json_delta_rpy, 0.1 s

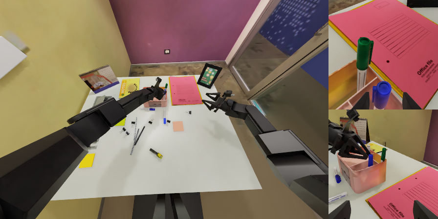R 568 -230 199, 57 82 -7, 82 -57 0, 60. L 680 33 130, 61 -62 -51, -67 -74 10, 32. Base. Camera 219 26 661, 50 1 -87, 0 -100 0

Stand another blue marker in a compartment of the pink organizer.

{"left": {"position": {"x": -13.4, "y": -3.5, "z": 4.4}, "rotation": {"roll": 2.6, "pitch": 2.0, "yaw": -7.8}, "grip": 0.33}, "base": {"forward": 0.0, "left": 0.0, "turn_left": 0.1}}
